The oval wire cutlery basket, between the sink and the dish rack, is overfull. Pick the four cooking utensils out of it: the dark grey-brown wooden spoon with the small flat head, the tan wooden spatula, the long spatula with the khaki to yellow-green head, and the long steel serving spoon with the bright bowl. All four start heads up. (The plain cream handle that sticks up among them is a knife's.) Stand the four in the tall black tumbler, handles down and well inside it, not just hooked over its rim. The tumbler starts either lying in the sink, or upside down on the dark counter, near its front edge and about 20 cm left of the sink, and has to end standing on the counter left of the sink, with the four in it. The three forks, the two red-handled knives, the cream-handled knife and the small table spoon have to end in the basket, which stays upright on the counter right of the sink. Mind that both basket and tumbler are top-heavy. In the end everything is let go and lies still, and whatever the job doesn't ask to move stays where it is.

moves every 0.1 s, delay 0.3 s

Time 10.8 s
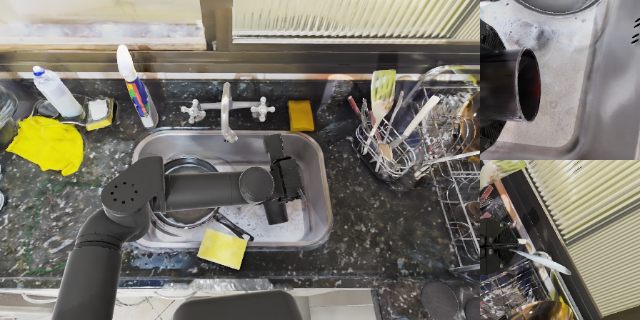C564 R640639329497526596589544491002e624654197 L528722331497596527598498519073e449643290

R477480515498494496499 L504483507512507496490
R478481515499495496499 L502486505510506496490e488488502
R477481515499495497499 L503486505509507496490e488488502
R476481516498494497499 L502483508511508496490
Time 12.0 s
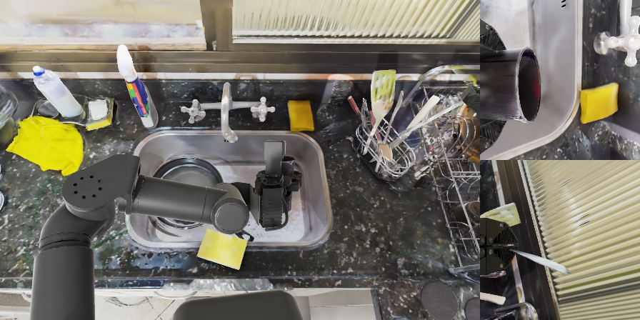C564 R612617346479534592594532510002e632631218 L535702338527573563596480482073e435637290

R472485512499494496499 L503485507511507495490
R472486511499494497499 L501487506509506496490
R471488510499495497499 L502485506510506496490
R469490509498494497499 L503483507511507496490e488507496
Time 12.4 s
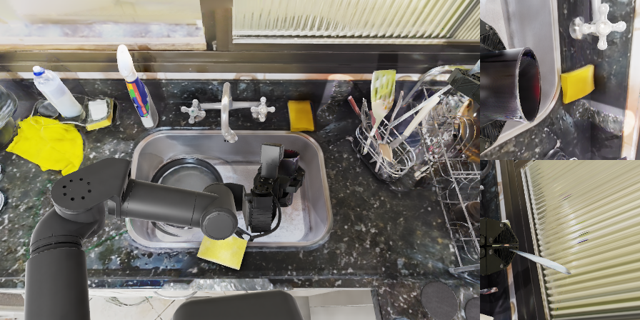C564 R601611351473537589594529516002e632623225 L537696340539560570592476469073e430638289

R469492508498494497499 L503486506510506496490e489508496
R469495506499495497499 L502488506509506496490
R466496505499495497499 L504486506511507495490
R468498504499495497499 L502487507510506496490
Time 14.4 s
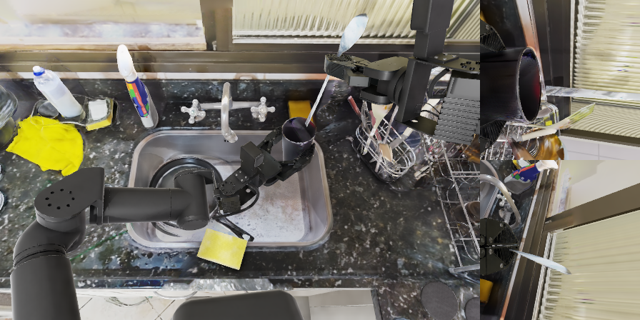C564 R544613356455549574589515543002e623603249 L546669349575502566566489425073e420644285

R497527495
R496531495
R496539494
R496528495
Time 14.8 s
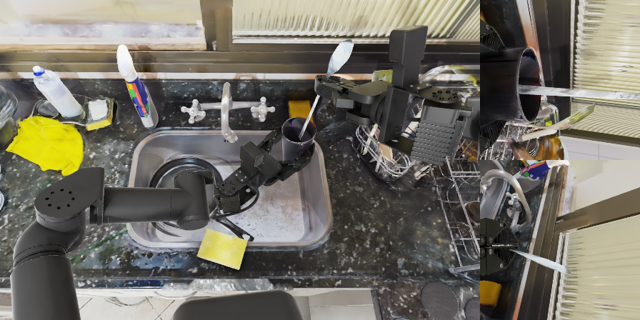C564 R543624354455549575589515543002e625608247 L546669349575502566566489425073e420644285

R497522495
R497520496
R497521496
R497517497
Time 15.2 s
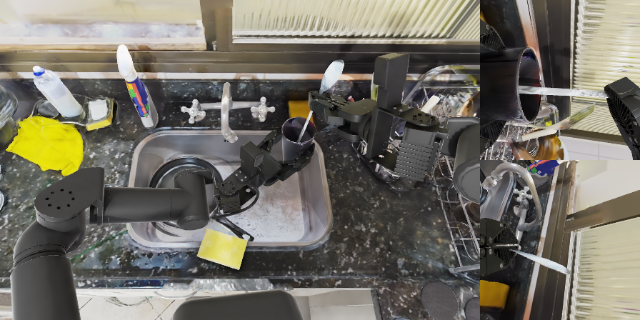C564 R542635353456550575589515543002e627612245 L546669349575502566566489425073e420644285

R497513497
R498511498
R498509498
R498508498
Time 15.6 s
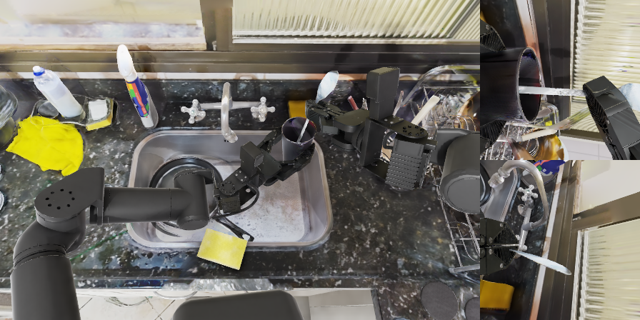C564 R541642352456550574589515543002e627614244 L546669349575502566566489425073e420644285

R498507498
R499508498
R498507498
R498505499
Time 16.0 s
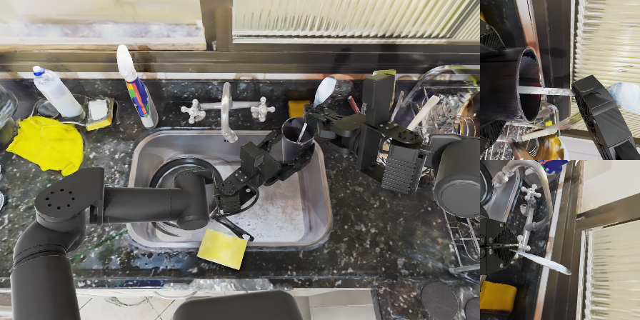C564 R541645351456550574589515543002e628615244 L546669349575502566566489425073e420644285

R499502499
hold
hold
hold
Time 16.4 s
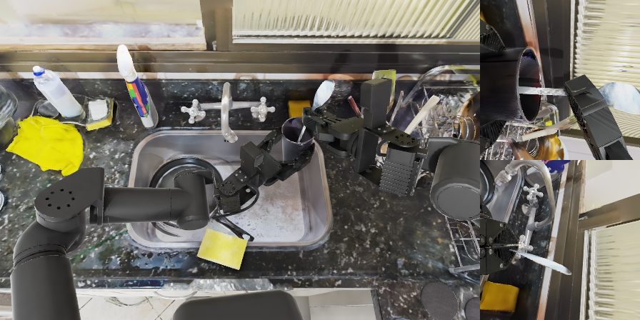C564 R541646351456550574589515543002e628615244 L546669349575502566566489425073e420644285

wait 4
R500500500501500500535
R500500500501500500535
R500501500500500500529
R499501500499500500512
hold
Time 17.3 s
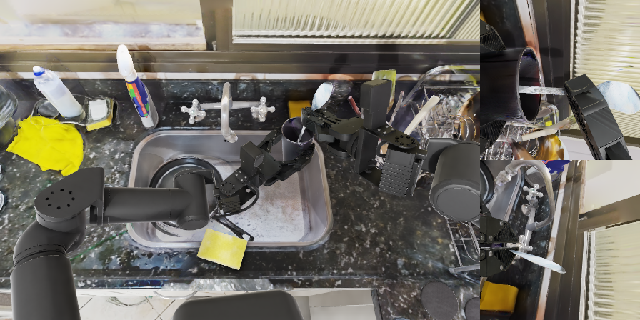C564 R540646351455550575589515543024e628615244 L546670349575502566566489425073e420644285

hold
hold
hold
R511486483
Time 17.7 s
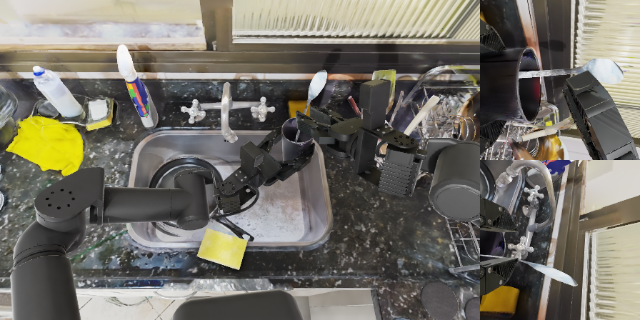C564 R540647351455550574589516543035e628616243 L546670349575502566566489425073e420644285

R521473465
R525470464504500500500
R522479470505500499500
R521488471504500498500
R513490480503500499500
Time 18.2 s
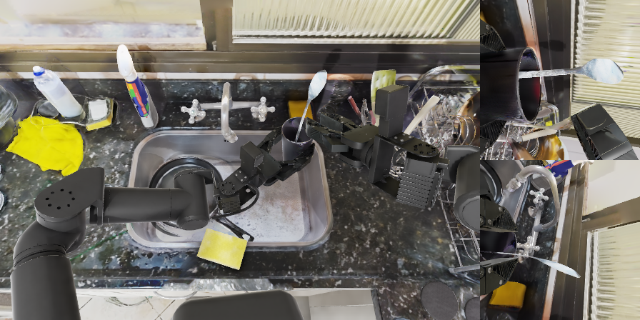C564 R547640341456550574589515543035e631619235 L546670349575502566566489425073e420644285

R515498481505501498500
R520507477507501495500
R524511474508502495500
R515506481506501497500
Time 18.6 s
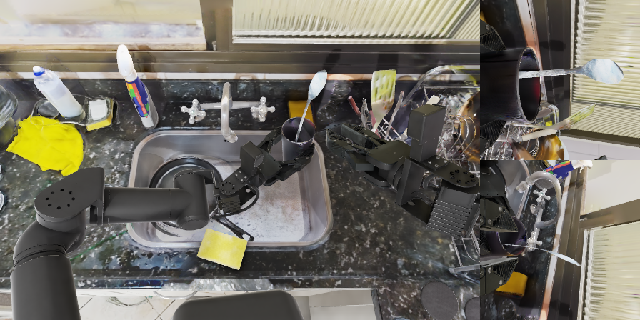C564 R553638333457548577589511543035e632625224 L546670349575502566566489425073e420644285

R515507481506501497500
R520510478508501495500
R524513475509502495500
R516508482506502497500
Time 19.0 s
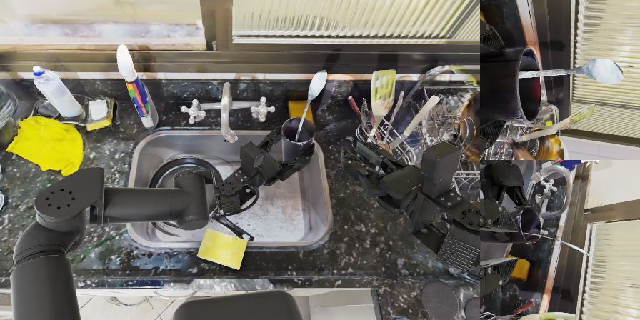C564 R562642324462543582591499542035e630639208 L546670349575502566566489425073e420644285

R516510485506502497500
R521514484509501494500
R525519480510502495500e442554451
R514513486506502498500
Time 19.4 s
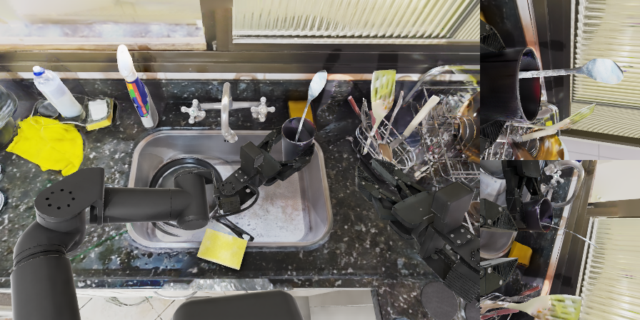C564 R571646317467536587591488540035e621653192 L546670349575502566566489425073e420644285

R512517497506502498500
R517522505509501494500
R518533504509501495500
R509526501503500499500
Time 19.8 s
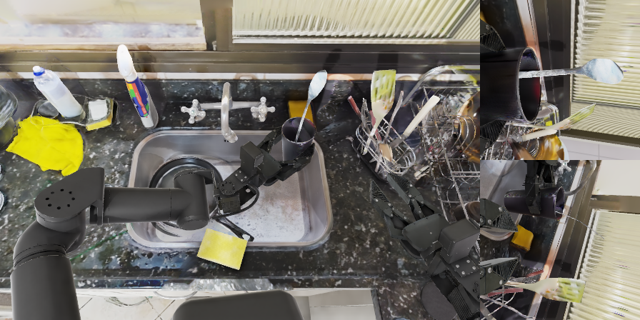C564 R581651313472527592591475534035e605667178 L546670349575502566566489425073e420644285

R508526505503501499500e494494490
R514523513508501495500e499498497
R516533514507501496500
R512525511505501498500
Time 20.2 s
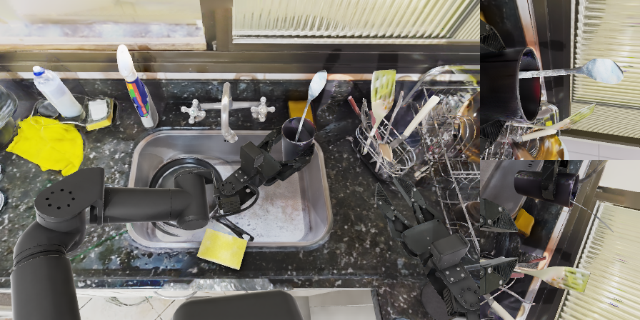C564 R587658315476517595589465529035e596669170 L546670349575502566566489425073e420644285

R510518510505501498500
R510514510505501497500
R509515509504501497500
R507511507504501498500
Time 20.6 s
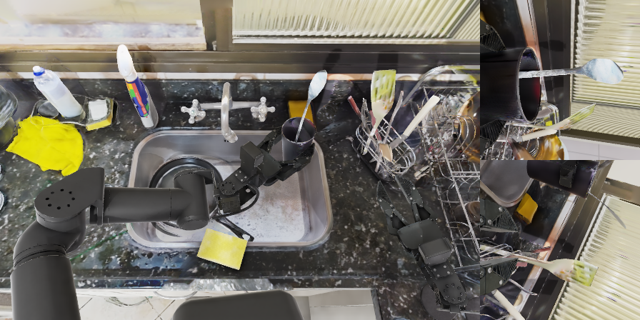C564 R592668320478510597587457524035e595671171 L546670349575502566566489425073e420644285

R506509506503501499500
R505507505502500499500
R504505504502500499500
R503504504502500499500
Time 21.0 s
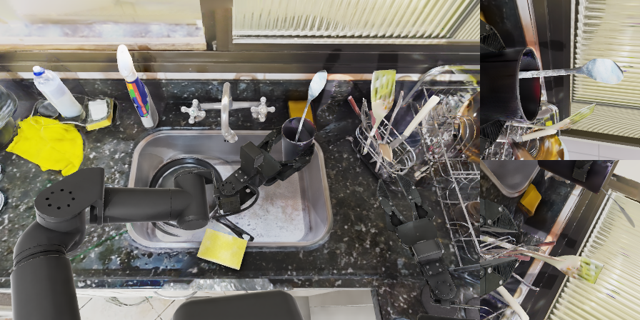C564 R596673323480506598586453520035e595674174 L546670349575502566566489425073e420644285

R503504503502500499500
R503504503502500499500
R504505503502501499500
R502503503
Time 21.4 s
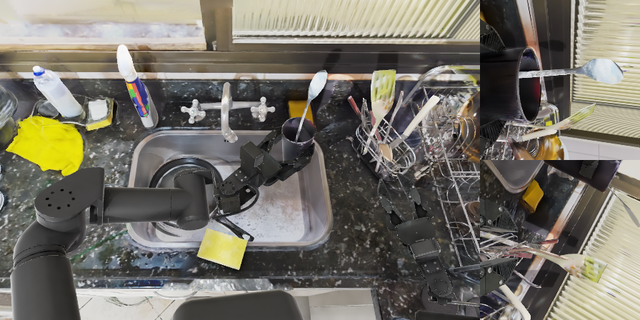C564 R597675324480504598585451519035e594675176 L546670349575502566566489425073e420644285

hold
hold
hold
hold
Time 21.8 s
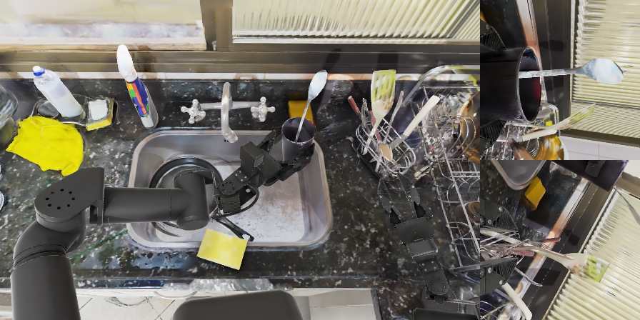C564 R598676325481502598585450518035e595677178 L546670349575502566566489425073e420644285

R498499515
R495499529
R493497531
R493497528
R495498526501499499500
R495498524
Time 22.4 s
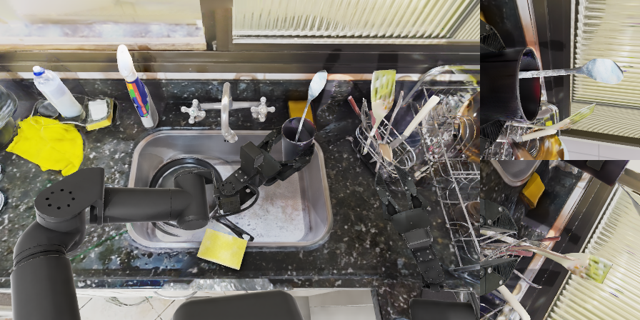C564 R597676333481502598585450517035e597679184 L546670349575502566566489425073e420644285

R497499518
R497499514
R497499512
R497499511
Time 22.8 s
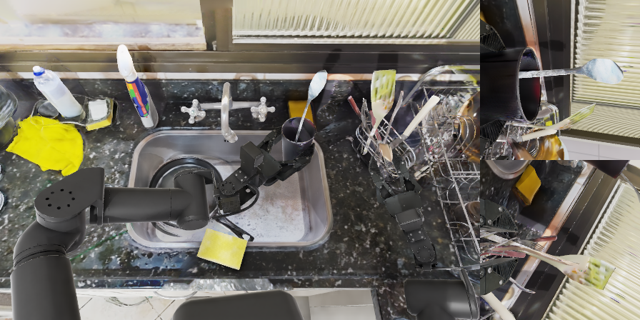C564 R595676342480501598584449518035e600682192 L546670349575502566566489425073e420644285

R498499509
R499500507
R499500507
R499500507
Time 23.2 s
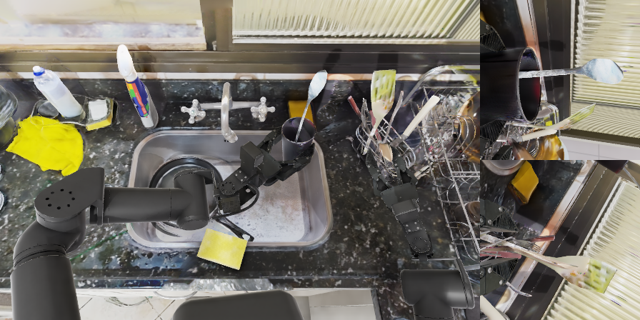C564 R594676346480501598584449518035e601683196 L546670349575502566566489425073e420644285

R499500507
R499500504
hold
hold
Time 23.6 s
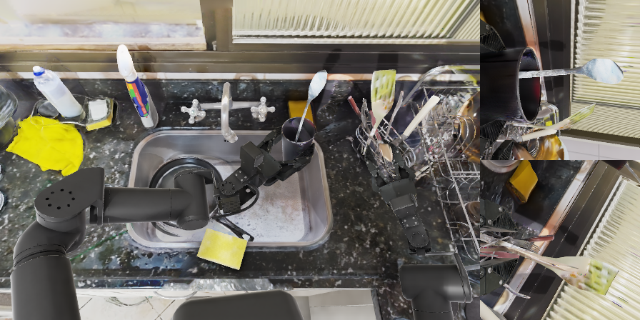C564 R594676348480501598584449518035e602683199 L546670349575502566566489425073e420644285

hold
hold
R500500500500500500465
R500500500500500500465
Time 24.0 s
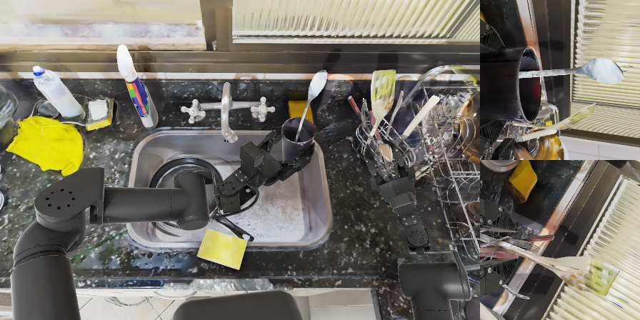C564 R594676349480501598584449518035e602683199 L546670349575502566566489425073e420644285

R500500500500500500473
R500503500499500500490
R501505500498500500495
R501505499498500500495
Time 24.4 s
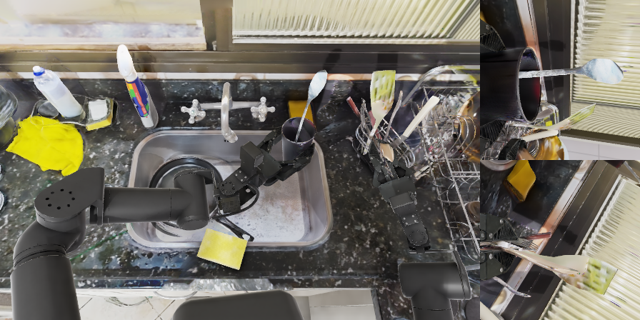C564 R593674349480500598584449517006e602683200 L546670349575502566566489425073e420644285

R501504499499500500495
R496495493
R492487488
R488478484
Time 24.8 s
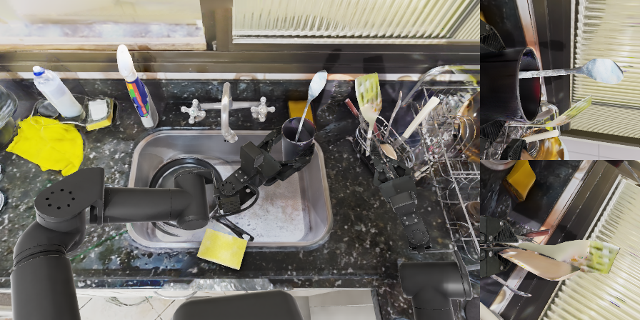C564 R594675349480501598584449517006e602683199 L546670349575502566566489425073e420644285

R487471483
R485464480
R483460477
R480455475
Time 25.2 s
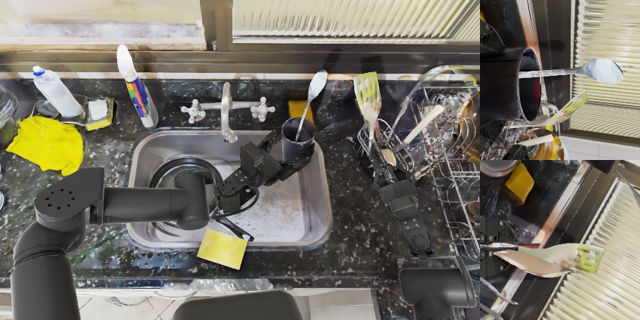C564 R590670344481503598584449518006e602681195 L546670349575502566566489425073e420644285

R480455474
R480454473
R481455473
R488469483
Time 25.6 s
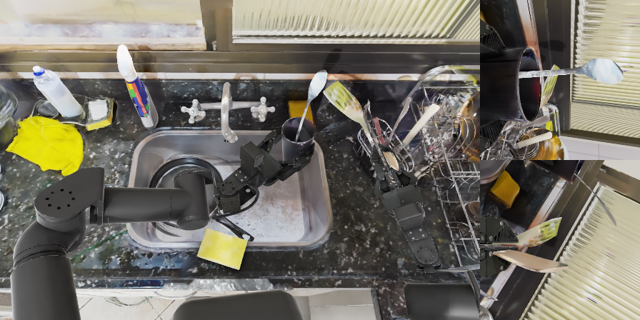C564 R584656335481503598585450518006e601680189 L546670349575502566566489425073e420644285

R495484494
R499495499
R498495499
R498495499
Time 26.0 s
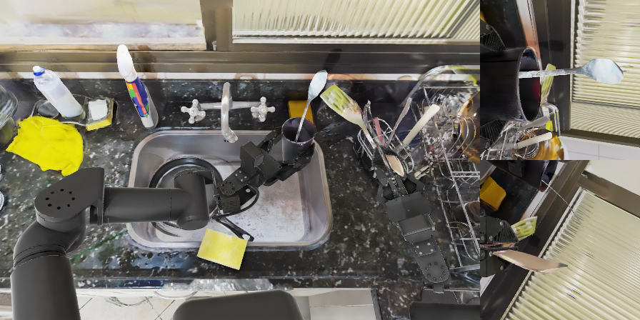C564 R580646328481503598584449518006e600679187 L546670349575502566566489425073e420644285

R498494499
R499496500
R499497500
hold
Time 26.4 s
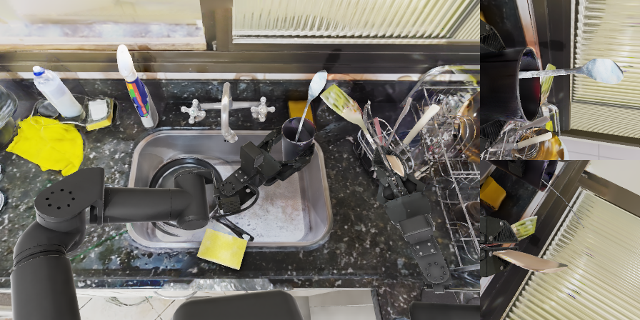C564 R579645328480502598584449518006e600679187 L546670349575502566566489425073e420644285

hold
hold
hold
R489481506495500502495
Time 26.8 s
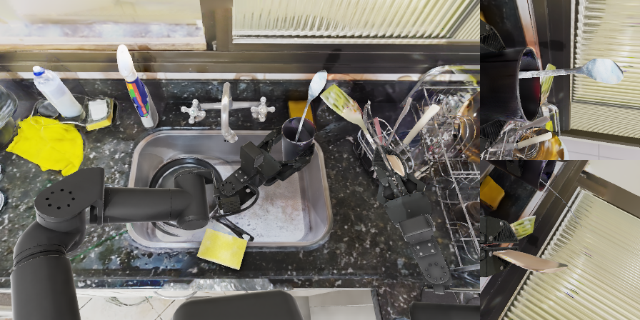C564 R579645328480502598584449518006e602680193 L546670349575502566566489425073e420644285

R477462511490500504495
R468439514492499502495e533496658
R468431515492499502495e540449671
R465427516490498501495e563390625
R463424516486498500495e576338579
R475436507487499497495e565352549
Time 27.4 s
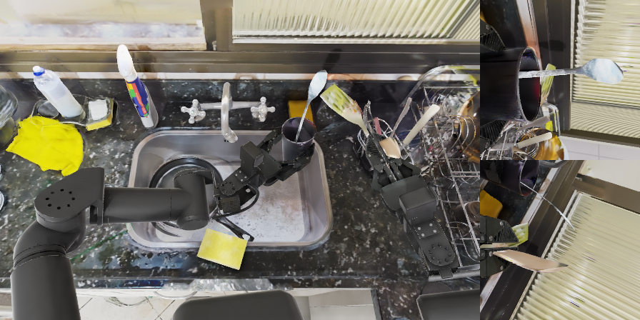C564 R571635333479513597589461524006e611676218 L546670349575502566566489425073e420644285

R479445504486502496495e551348525
R498454507485508499495e534364505
R506461513486510503495e508410521
R503469513488509503495e491447535
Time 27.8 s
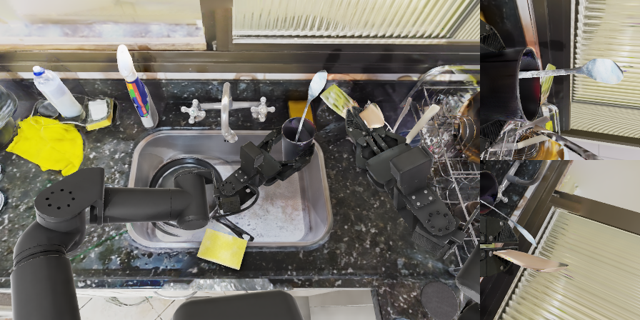C564 R554620337469521593586464537006e623653241 L546669349575502566566489425073e420644285

R487471515489505504495e478463551
R471474516489502504495e471468557
R461478516490500503495e468469552
R473486510495499501495
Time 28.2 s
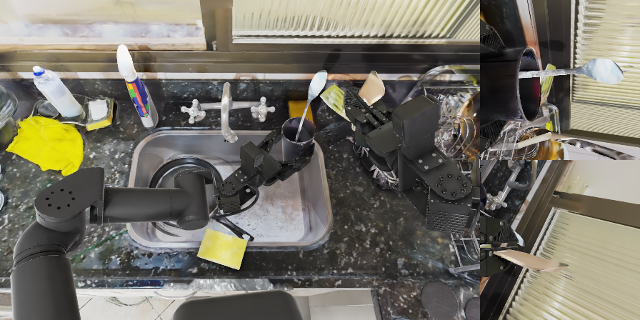C564 R554613340475533591589470535006e626629249 L546669349575502566566489425073e420644285

R477493509496499502495
R472498511493500503495
R463500513491499503495
R475499509494499502495e487481510
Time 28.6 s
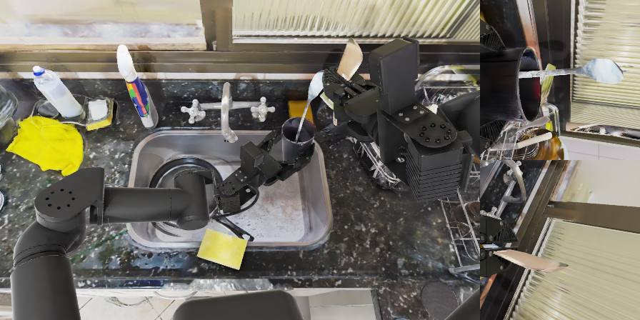C564 R542606345475542587590478537006e615618267 L546669349575502566566489425073e420644285

R481511507495499502495e495489502
R484521509495501502495
R483524508494500502495
R493529503496499501495
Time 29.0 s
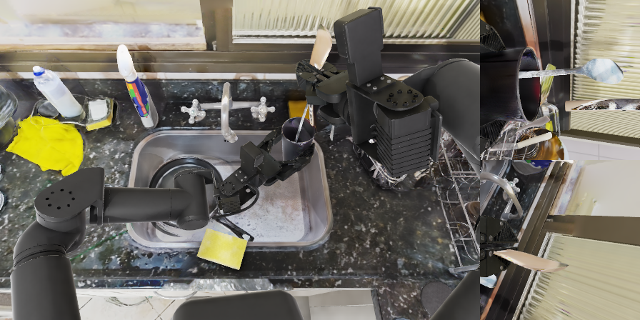C564 R531607348472549582591486540006e609615273 L546669349575502566566489425073e420644285

R504534501
R508540499e517519486
R505527498e512510489
R506527498
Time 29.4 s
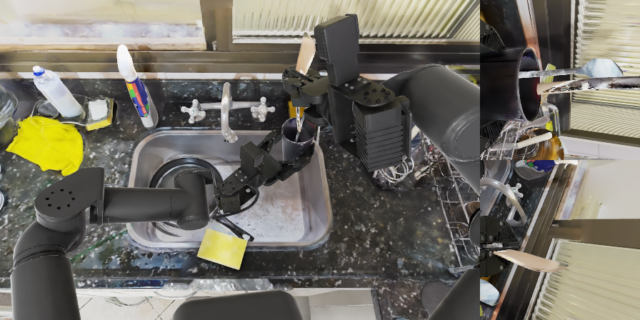C564 R527617350471552580591489541006e609617273 L546669349575502566566489425073e420644285

R506532499
R508538499
R505527498
R504523498
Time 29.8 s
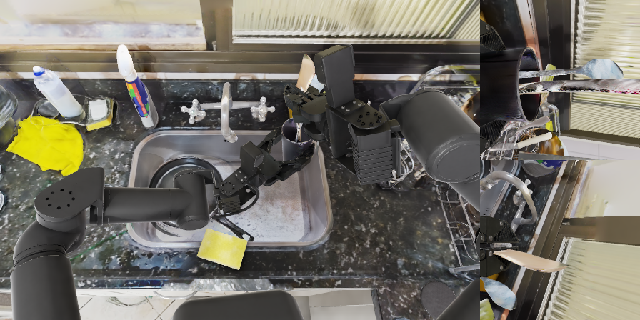C564 R530629350471552580591489541006e614623269 L546669349575502566566489425073e420644285

R504520499
R504520499
R503516499
R502513499
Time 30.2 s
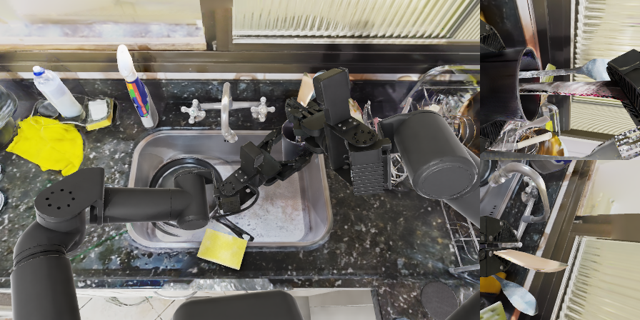C564 R532638350471553580591489541006e617627265 L546669349575502566566489425073e420644285

R502511499
R501509500
R501508500e500507499
R501507500
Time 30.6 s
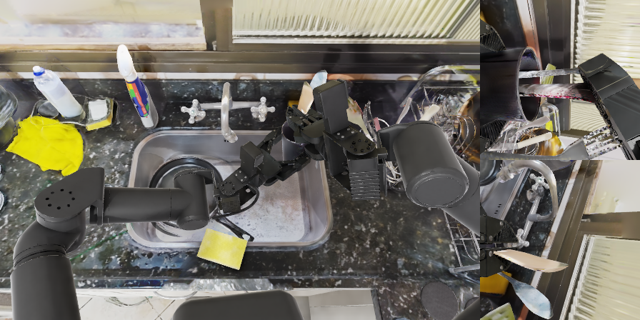C564 R533643349471553580591489541006e619630262 L546669349575502566566489425073e420644285

R501508499
R501507499
R501504500
R500502500
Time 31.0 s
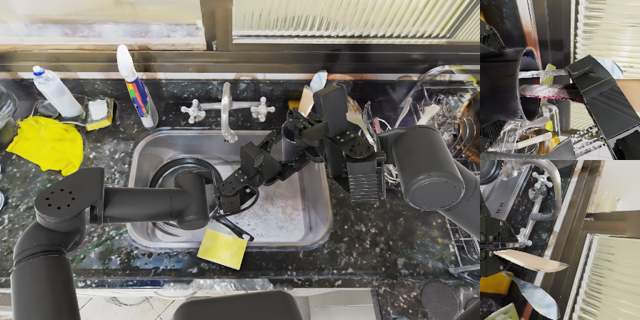C564 R533646349471553580591489541006e619631262 L546669349575502566566489425073e420644285

hold
hold
hold
hold
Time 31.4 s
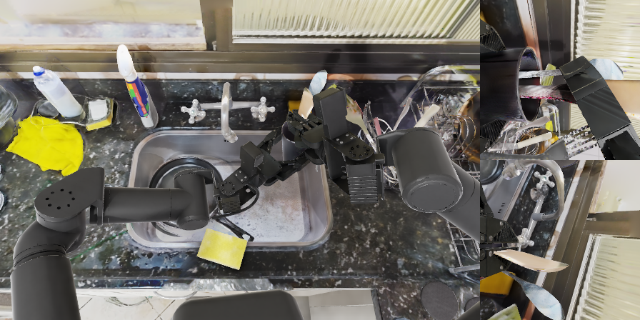C564 R534647349471553579591489541006e618630263 L546669349575502566566489425073e420644285

R495477501
R490453502
R487436504
R487435504
R487437504
R487437504
R508450500503506500495
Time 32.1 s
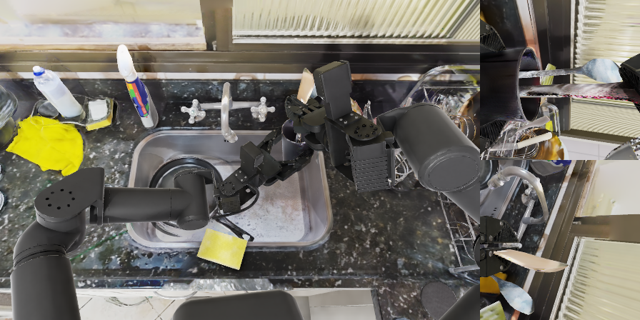C564 R530627349471554579591490541006e613623269 L546669349575502566566489425073e420644285

R529463496505512501495
R539484494505514501495
R538496493504513501495e523495473
R537502493503512501495e523496471
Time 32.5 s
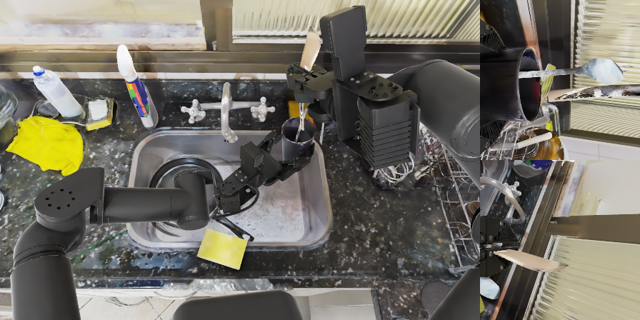C564 R530609350475552582593489536006e608614273 L546669349575502566566489425073e420644285

R527500495503508500495
R526501495503508500495
R532501494503510501495
R538502493503512501495
